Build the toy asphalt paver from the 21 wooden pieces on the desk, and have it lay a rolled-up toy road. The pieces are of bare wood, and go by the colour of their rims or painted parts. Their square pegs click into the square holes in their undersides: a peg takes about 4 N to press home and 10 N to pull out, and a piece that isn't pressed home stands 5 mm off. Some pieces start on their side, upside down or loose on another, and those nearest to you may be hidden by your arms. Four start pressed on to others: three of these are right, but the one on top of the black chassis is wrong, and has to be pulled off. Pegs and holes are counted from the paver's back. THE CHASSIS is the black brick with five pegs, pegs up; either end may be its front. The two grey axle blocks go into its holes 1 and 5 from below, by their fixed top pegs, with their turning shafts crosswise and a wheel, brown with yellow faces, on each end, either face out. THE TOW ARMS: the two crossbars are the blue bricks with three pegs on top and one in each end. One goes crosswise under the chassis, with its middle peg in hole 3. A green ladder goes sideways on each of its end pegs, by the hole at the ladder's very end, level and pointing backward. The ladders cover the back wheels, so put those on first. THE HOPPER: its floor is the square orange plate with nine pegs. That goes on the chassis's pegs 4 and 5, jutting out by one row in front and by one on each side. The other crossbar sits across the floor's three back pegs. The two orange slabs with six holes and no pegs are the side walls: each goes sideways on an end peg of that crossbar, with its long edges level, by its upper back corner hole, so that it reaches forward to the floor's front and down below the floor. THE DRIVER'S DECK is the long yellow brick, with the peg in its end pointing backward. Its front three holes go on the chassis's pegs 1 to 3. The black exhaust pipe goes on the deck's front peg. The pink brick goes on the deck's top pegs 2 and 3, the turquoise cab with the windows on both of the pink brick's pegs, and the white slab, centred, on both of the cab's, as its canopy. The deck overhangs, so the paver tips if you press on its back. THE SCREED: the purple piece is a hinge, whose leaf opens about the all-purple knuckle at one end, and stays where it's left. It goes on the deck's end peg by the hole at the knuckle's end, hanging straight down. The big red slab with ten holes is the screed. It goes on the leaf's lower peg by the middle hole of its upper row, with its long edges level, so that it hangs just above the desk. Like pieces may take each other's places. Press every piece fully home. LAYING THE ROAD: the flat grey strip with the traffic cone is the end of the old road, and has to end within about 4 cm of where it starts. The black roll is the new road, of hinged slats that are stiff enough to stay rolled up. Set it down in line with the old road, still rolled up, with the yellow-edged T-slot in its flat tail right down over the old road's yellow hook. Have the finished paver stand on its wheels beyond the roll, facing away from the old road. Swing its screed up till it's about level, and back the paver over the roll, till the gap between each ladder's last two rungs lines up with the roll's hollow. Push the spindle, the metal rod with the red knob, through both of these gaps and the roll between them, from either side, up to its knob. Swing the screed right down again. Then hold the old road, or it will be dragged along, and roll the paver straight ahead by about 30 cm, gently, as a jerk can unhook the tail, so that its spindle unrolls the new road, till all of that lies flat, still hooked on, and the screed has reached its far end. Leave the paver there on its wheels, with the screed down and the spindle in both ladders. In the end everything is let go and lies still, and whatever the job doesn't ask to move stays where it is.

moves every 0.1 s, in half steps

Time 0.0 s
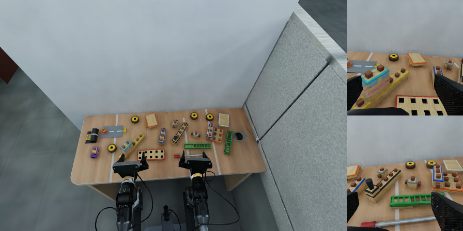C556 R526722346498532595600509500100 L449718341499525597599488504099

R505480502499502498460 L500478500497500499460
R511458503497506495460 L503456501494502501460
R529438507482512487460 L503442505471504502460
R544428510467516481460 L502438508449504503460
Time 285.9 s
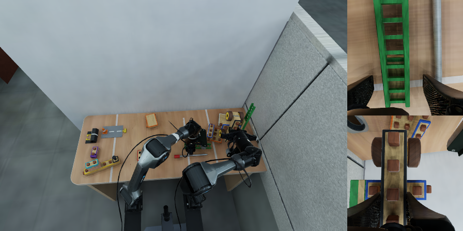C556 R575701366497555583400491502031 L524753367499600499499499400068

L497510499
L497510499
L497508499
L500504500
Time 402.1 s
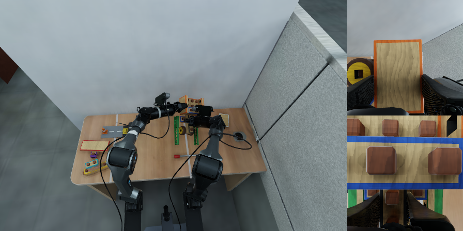C556 R522716391451569553587546520031 L512696400582532547550419470063

R438470482503478510490 L527536478494510506490
R451476486504482507490 L521528484496508505490
R462482489503486505490 L516522487496508505490
R468486492503488505490 L510518490497506504490
R475488495502490504490 L510514493497506504490
R479490495502492504490 L506512494497504504490
R485492497501494502490 L504508495
R488494500 L501506497
R494496501500498500490 L500502500
R499500503 L496500502499502503490
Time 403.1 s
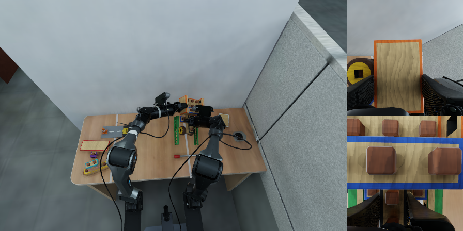C556 R522716391451569553586546520031 L512696400582533547550418471063

hold
hold
hold
R497498504
hold
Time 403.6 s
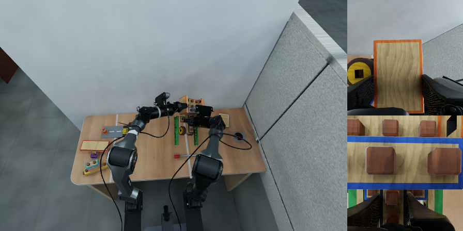C556 R522716391451569553586546520031 L512696400582533547550418471063

hold
hold
hold
hold
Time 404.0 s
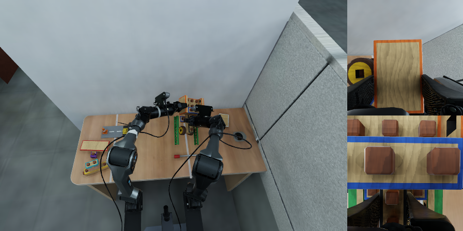C556 R522716392451569553586546521031 L512696400582534547550418471063

hold
hold
L501500497503502501523
L501500497503502501523
L502500499501502502519
